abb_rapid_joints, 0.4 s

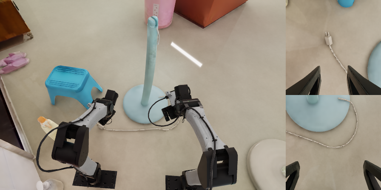R joints 12 84 67 -49 -2 -14, 336 -151 272, 39 12 -91, 44 -90 7, 97. L joints -9 91 57 -46 -20 -66, 306 237 191, 21 30 -93, 85 -53 2, 43. Camera -101 -10 1056, 56 3 -83, 7 -100 1
T_ROB_R: MoveAbsJ [12.0,84.1,67.3,-48.8,-2.1,-14.4], vmax, fine, tool0;
T_ROB_R: g_MoveTo 96.6;
T_ROB_L: MoveAbsJ [-9.5,91.4,57.1,-46.4,-19.7,-66.2], vmax, fine, tool0;
T_ROB_L: g_MoveTo 42.6;

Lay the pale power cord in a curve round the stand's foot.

T_ROB_R: MoveAbsJ [8.1,82.9,74.3,-59.3,-5.0,-10.3], vmax, fine, tool0;
T_ROB_R: g_MoveTo 97.9;
T_ROB_L: MoveAbsJ [-11.1,102.5,57.0,-41.8,-22.6,-83.9], vmax, fine, tool0;
T_ROB_L: g_MoveTo 30.1;
